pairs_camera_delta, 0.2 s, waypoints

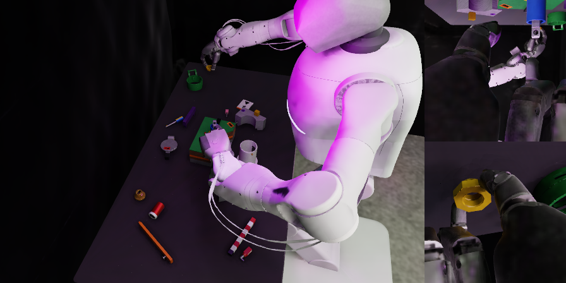R -11 -370 1675, 1 68 73, 53 62 -58, 31, tips -50 -74 200, -48 -114 200, -28 -77 98, -6 -78 91, 12 -85 82. L 28 0 1123, 2 3 100, -59 -81 4, 43, tips -51 71 198, -49 123 198, -26 79 99, -6 81 93, 13 87 83. Camera 994, 0 -69 -72

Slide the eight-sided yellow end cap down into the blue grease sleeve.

R: position x=+1 y=-11 z=-9 rotation rx=-0.1 ry=+0.2 rz=+0.1 grip=-31 | L: position x=+0 y=+0 z=+0 rotation rx=-0.1 ry=-0.1 rz=+0.0 grip=+2 thumb thumb_x=+0 thumb_y=+0 thumb_z=+0
